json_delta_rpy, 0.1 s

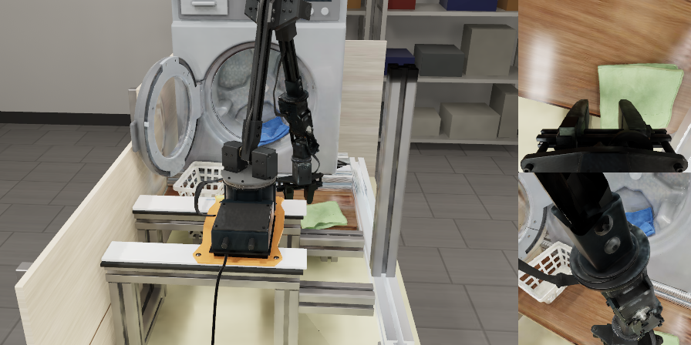R 171 -86 48, 4 -1 -100, 31 -95 2, 34. Camera -897 -102 580, 91 9 -40, 9 -100 0

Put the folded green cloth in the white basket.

{"arm": {"position": {"x": -0.2, "y": -0.1, "z": -2.7}, "grip": 0.63}}
